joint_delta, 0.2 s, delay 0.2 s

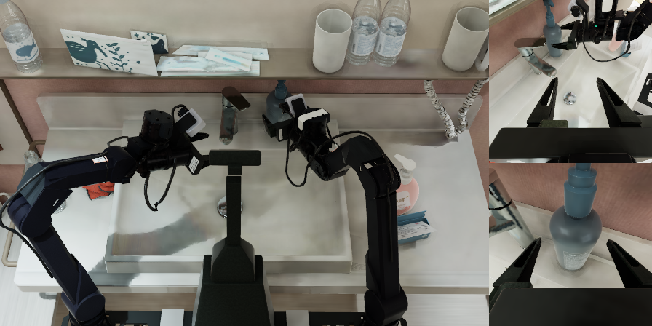R joints 27 108 -56 -50 -6 -6, 491 -122 168, 89 36 -29, 38 -93 0, 100. L joints -50 79 -63 2 1 13, 295 54 288, 51 -71 -47, -81 -58 0, 59. Camera -498 -22 1404, 56 0 -83, 0 -100 0

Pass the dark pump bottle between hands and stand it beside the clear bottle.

R492561408539507499461 L500500500500500500499
